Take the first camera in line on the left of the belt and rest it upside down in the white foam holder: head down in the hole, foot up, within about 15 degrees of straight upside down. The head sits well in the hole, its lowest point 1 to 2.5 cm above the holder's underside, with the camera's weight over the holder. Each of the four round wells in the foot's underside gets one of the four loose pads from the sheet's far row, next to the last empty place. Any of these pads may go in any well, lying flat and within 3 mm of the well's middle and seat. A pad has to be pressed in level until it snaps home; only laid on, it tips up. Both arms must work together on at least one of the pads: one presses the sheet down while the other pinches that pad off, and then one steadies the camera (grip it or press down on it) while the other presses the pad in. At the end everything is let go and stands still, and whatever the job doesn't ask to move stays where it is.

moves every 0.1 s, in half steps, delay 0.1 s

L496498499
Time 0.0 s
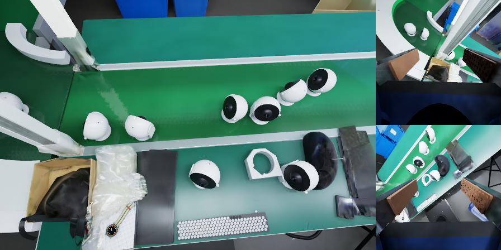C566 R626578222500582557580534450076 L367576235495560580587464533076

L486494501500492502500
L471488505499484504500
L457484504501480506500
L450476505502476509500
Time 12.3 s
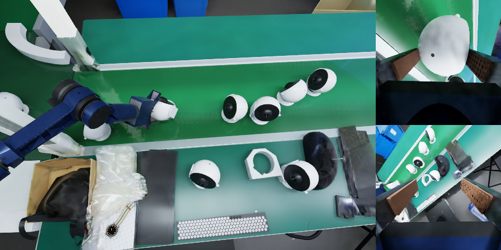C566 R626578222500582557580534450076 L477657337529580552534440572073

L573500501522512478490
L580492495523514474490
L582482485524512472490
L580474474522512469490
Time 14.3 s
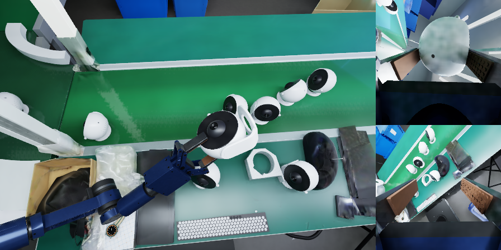C566 R626578222500582557580534450076 L518601284578460548446419521073

L481472470503502484490
L488480479502502488490
L494490489
L497496495
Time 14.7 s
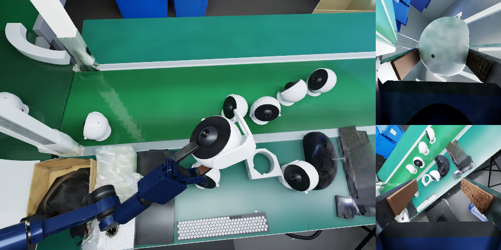C566 R626578222500582557580534450076 L514595277575451545438425521073

hold
hold
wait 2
R498500500498498500500
R496496497494492499500
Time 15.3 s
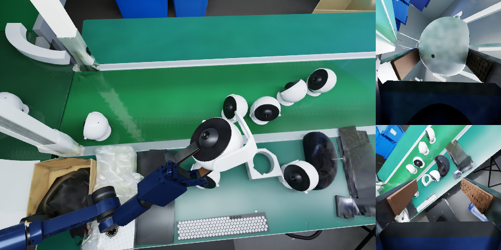C566 R626578222500583556580534450076 L514594277575451545438425521073

R493494493489484496500
R486490489481476494500
R478484488474470495500
R468480484470464498500
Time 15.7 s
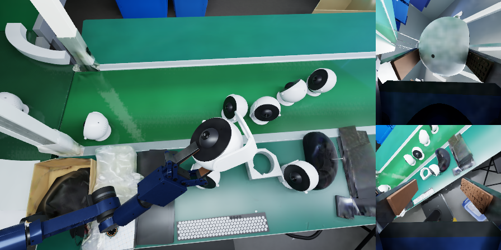C566 R624576221494588547587527459076 L514594277575451545438425521073

R456476484467460502500
R441468489464458508500
R426464492461456513500
R411462500458458519500
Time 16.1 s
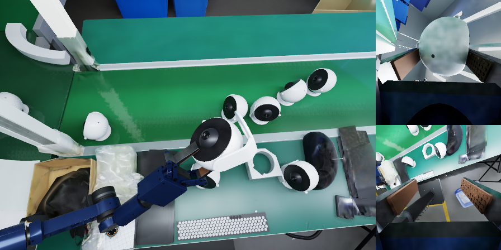C566 R610569218477596515596525487076 L514594277575451545438425521073

R396460513459462525500
R386460532460466529500
R375468550461474535500
R366478567462480540500
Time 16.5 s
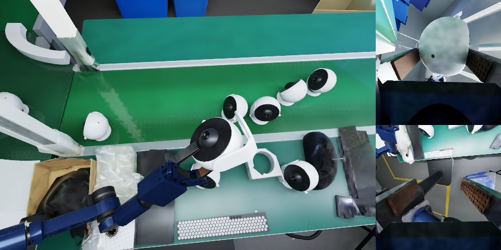C566 R585560224455587479589546502076 L514594277575451545438425521073

R365490583466488542500
R366508597470496541500
R374526607472504540500
R386540609475508536500
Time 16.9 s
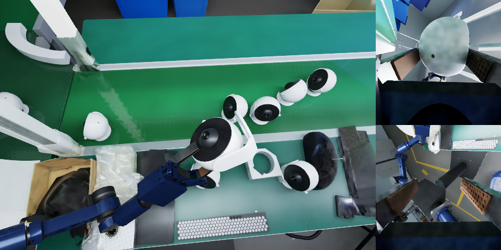C566 R556560244432561460569572493076 L514594277575451545438425521073

R403556606480512531500
R414564600483514525500
R433566587486516520500
R449562568491514517500
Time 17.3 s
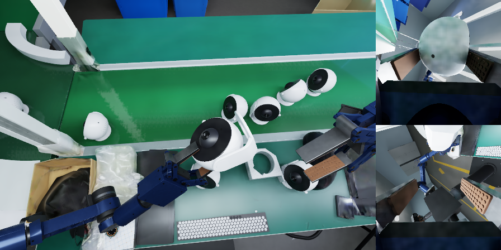C566 R539570263419543461553582479076 L514594277575451545438425521073

R464550550494512511500
R480532529495506505500
R494514511
R497506504
